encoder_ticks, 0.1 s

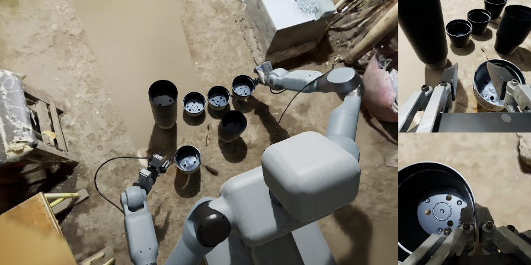R joints 13 46 -96 66 117 -12 11, 612 -349 140, 47 4 -88, 7 -100 -1, 4. L joints 114 -41 -59 -116 -30 11 44, 334 278 327, 56 -60 -56, -73 -68 0, 41. Camera 51 230 1502, 26 -11 -96, -36 -93 0
2196,2574,952,2797,3376,1906,2168,4,3343,1578,1376,731,1707,2177,2548,41

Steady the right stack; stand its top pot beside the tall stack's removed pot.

2170,2586,969,2769,3367,1907,2165,0,3355,1576,1345,741,1698,2175,2565,40
